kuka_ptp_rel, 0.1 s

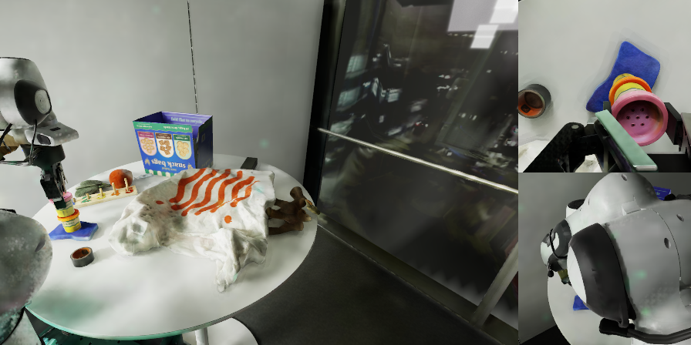R joints 22 -4 27 -145 3 140 82, 296 341 112, -2 0 -100, 58 81 -1, 51. Camera -23 -373 497, 82 36 -44, 41 -91 2

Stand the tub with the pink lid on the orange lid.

PTP_REL {A1 -0.02, A2 0.28, A3 0.01, A4 -0.04, A5 -0.17, A6 0.30, A7 0.13}
GRIP(9.8)
